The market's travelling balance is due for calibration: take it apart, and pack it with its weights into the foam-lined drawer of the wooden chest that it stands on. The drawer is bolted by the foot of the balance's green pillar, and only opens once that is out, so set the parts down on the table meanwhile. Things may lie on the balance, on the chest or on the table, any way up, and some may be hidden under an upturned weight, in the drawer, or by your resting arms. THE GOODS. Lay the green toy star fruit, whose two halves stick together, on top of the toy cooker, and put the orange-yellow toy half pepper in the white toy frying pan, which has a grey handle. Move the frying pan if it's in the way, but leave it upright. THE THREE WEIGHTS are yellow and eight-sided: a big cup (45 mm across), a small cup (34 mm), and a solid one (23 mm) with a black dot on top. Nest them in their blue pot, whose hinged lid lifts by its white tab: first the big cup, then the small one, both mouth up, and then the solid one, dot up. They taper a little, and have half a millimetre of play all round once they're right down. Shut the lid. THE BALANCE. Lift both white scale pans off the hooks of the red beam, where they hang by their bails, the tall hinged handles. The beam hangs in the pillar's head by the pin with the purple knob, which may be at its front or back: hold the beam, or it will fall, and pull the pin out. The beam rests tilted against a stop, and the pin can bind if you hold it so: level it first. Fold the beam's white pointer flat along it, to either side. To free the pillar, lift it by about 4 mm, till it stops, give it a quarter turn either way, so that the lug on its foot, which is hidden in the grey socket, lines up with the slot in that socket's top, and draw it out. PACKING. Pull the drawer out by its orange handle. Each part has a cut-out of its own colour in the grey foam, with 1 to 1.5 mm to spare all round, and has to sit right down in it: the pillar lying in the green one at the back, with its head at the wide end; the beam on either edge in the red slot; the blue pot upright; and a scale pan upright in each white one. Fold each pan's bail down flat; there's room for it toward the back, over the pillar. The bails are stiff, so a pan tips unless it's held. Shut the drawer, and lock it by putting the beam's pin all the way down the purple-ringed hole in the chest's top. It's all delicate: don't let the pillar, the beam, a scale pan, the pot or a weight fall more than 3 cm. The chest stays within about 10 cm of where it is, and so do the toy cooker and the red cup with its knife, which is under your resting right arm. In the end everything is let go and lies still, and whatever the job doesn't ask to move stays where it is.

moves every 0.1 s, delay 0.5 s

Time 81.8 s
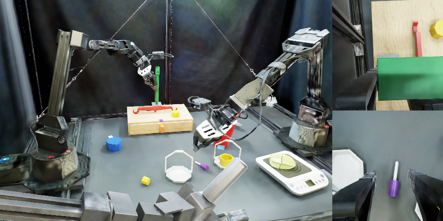C523 R527614440457585531569509571037 L491595532556582509516500401016

R496494533494493505500 L500494501
R496494536496494507500 L500495501501496499490
R497495537498493509500 L500496500501492499490
R497496535498494509500 L499496500501490500490
R498497537500496511500 L500495500502487500490
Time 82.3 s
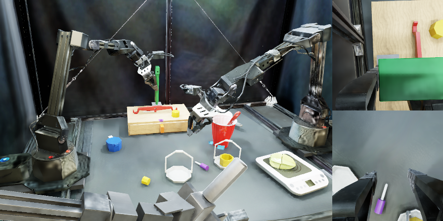C523 R523608455451586514556519581037 L491594532556582509516500401016

R498496538502497513500 L499496500501485500490
R498498534503498512500 L500496500502486499490
R498497536505500513500 L499496501502485499490
R500499539507500515500 L499496501502483500490
R500500531506500512500 L500497500502487500490
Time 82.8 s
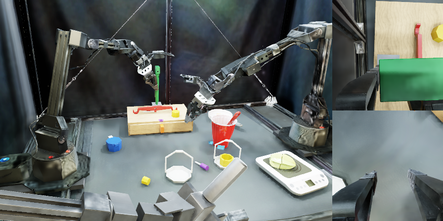C523 R521604470438579506543527586037 L491594532555582515527500404016

R500500533508501513500 L500496500502486500490
R500499536510502514500 L499497500502482500490
R501497541512506516500 L500497501502479500490
R501496543512510516500 L499498500502479501490
R502497541511512514500 L500497500503480501490
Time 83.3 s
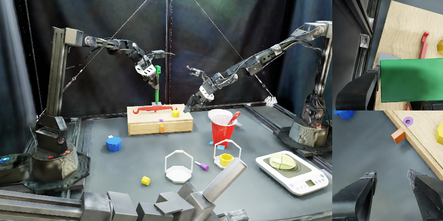C523 R519600485423563510534528590037 L491594533550582527549499413016

R503500540512513512500 L500497500503480501490
R503506528507510506500 L500497500503488501490
R504508525507511504500 L499497500503490501490
R503507525507512503500 L500498500502489501490
R503508523507512502500 L500497500502488501490
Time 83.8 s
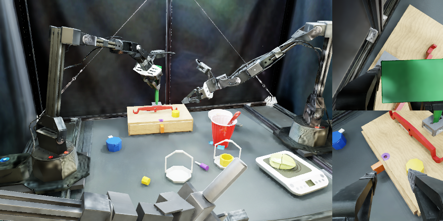C523 R518593499411539524532516593037 L491594533538583541574499433016

R503507519506511501500 L500498499502490502490
R501507515505510501500 L500498500502490502490
R499505511504508501500 L500499500502492502490
R498505509503507501500 L501498500502494502490
R499506508503506500500 L501498501502495501490
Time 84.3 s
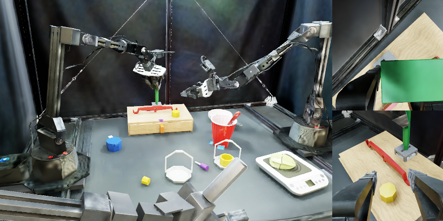C523 R519590511413525542545507589037 L491593533528583549588499452016

R499506508503506500500 L501498502502490501490
R499506507503506500500 L501499503502485502490
R499506505503505500500 L501498503502489502490
R499508503501503500500 L501498502502488502490
R499508501 L501498502501484502490
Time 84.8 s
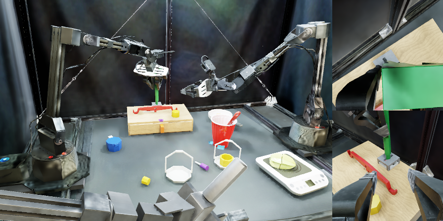C523 R519589516417519553554502584037 L490593532521582553594499465016

R499509500 L501498502501481503490
R499510501 L501498502502480503490
R499509500 L501498502502482503490
R499508500 L501499502502485503490
R499504500 L501499502502491503490
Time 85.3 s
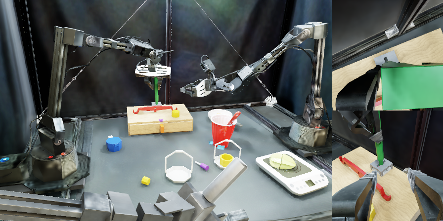C523 R519588518420516557558500581037 L490593532508583556599498488016

L501499502502497503490
L500499503501501503490
L500499503501501502490
L500500503
L500502503501502502490
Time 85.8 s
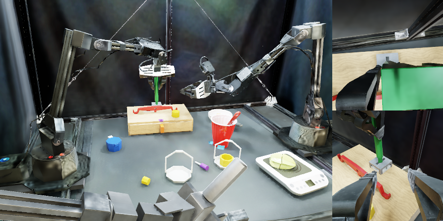C523 R519590518420517558559499581037 L490593532492583556599499516016

L500502503
L499503503
L500501502
L499502502
L499502502
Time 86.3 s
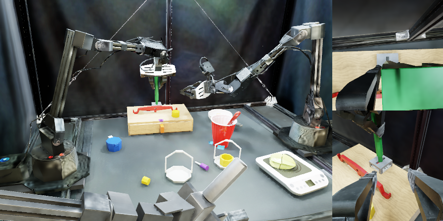C523 R519590518420517558559499581037 L490592532491583556599499517016

L499502502
hold
hold
hold
hold
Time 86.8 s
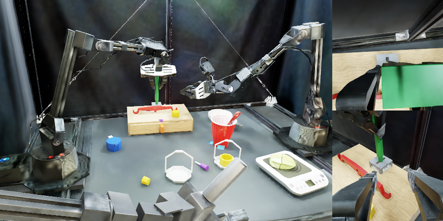C523 R519590518420517558559499581037 L491593532491582556599501515016

hold
L499500500500499500521
L500499500500499500521
L499500500500499500516
L499501498
L499501499
L500501498
hold
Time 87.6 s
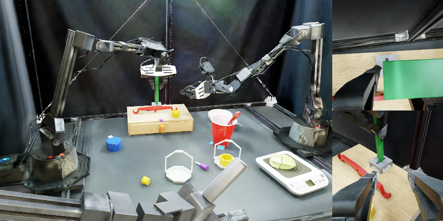C523 R519590518420517558559499581037 L491593533491582557599500515033

hold
hold
L501497497
L501492495
L502486488
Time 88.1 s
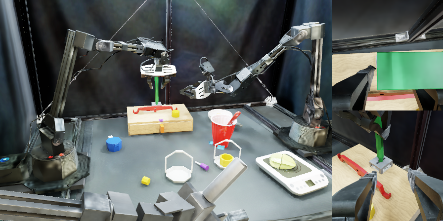C523 R519590518420517558559499581037 L491593533491582557599500516035

L504477482
R494502502 L508479469503501497500
R487503504 L508485461505501495500
R478506508 L507500457505501494500
R473509511 L506511457504501495500
R471509515 L503516459503500496500
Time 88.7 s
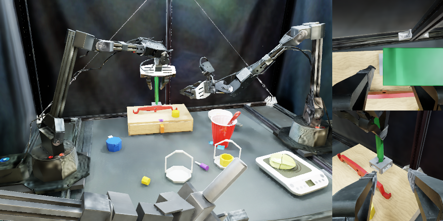C523 R519590518420517558559499581037 L490591531489582555599502517035

R481506513 L501510472502501498500
R482506513 L501512473502502498500
R478506514 L500515470503501496500
R474506516 L501520464503501496500
R483504514 L503515471502502498500
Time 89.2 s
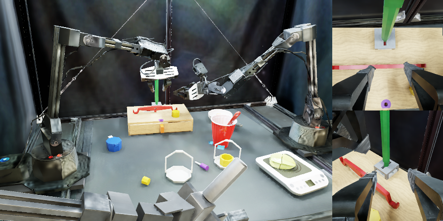C523 R509593520420517557558500581037 L493592515494580560598493519035

R485501513 L502515472502503498500
R485503513 L500519470502502497500
R483502515 L500523466502502496500
R489500511 L501517473501502497500
R490500512 L500519475501502497500
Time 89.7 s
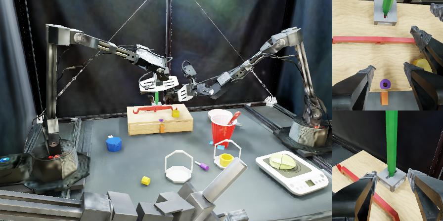C523 R500596524420517557558501581037 L495599503498578563598487518035

R489499513 L499523475502502496500
R489500513 L498524475502502497500
R492499513 L500525484501503499500
R493498511 L499525493501502500500
R495498509 L496525498
